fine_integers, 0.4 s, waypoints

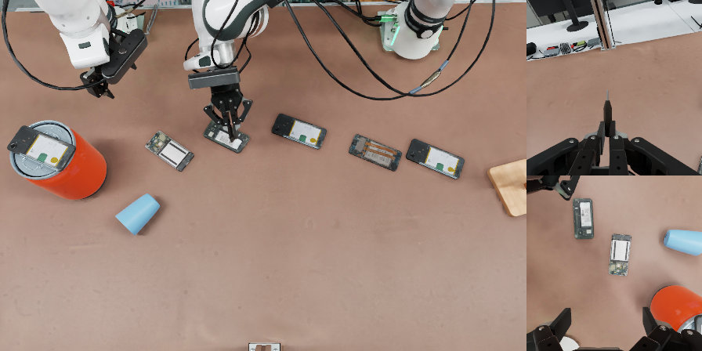R 358 -327 319, -1 -2 -100, 88 -48 0, 89. L 438 -69 192, 79 13 -60, 2 -98 -19, 10. Camera 856 27 1047, -33 -2 -94, 0 100 -2
35787,-32722,31902,26909,15952,-307,8880,43763,-6929,19164,-26620,918,-12960,976

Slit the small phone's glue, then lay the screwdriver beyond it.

35638,-33158,32576,26998,15973,-57,8880,42065,-12090,12903,-29113,-7551,-8295,5
